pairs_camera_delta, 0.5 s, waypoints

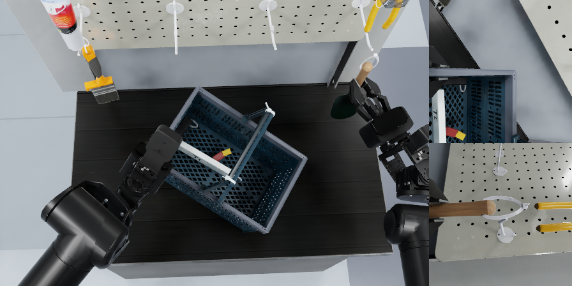R 282 -117 979, -47 -87 17, 88 -44 17, 16. L -105 -6 1041, 22 -48 85, 85 53 7, 11. Camera 1186, 0 -35 -94

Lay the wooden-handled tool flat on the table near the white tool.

R: position x=+26 y=+107 z=-54 rotation rx=-5.9 ry=+3.0 rz=-0.3 grip=-16 | L: position x=+70 y=-42 z=-70 rotation rx=+15.8 ry=-7.7 rz=+29.1 grip=-11
